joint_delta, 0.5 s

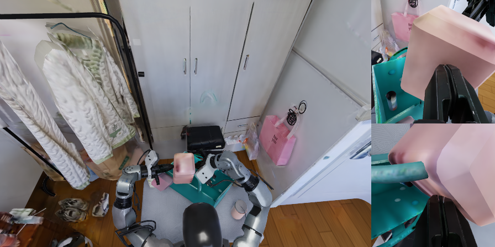R joints -119 -56 51 11 23 5 83, 306 5 354, 28 62 -73, 52 54 66, 0. L joints -94 73 -21 15 -68 70 -64, 302 107 360, 27 -94 -23, -93 -32 21, 0. Camera -68 68 1039, 67 -3 -74, -4 -100 1

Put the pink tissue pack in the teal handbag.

R495509567687477346487500 L286318322650655562509500
